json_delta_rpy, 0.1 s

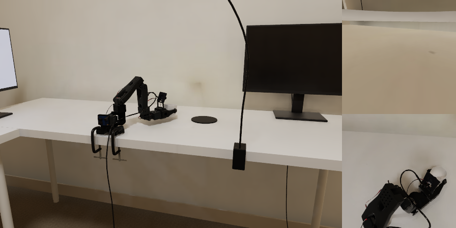R 240 -187 44, 78 -62 4, 62 78 -2, 57. Camera -916 -485 329, 94 25 -25, 26 -97 0

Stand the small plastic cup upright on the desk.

{"arm": {"position": {"x": 0.2, "y": -0.1, "z": -3.0}, "grip": 0.33}}
